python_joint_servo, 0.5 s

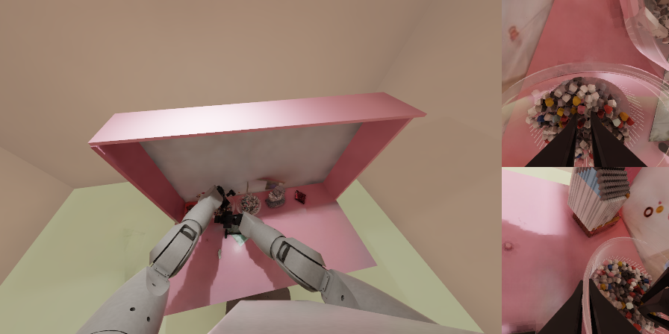R joints -28 9 60 25 15 18 20, 513 273 64, 22 79 -57, 94 -2 33, 7. L joints 32 17 -39 -35 -18 34 46, 623 251 42, 6 -8 -99, -77 -64 1, 16. Torso joints -30. Base. Camera 159 59 1003, 66 0 -75, 0 -100 0
right.servo_j([-0.495, 0.159, 1.042, 0.438, 0.267, 0.316, 0.350])
right.gripper.move(0.007)
left.servo_j([0.555, 0.298, -0.680, -0.611, -0.318, 0.601, 0.798])
left.gripper.move(0.016)
torso.move(-0.030)
base.move(0.000, 0.000, 0.000)

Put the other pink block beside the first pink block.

right.servo_j([-0.496, 0.156, 1.044, 0.443, 0.269, 0.300, 0.357])
right.gripper.move(0.002)
left.servo_j([0.558, 0.295, -0.680, -0.605, -0.318, 0.597, 0.792])
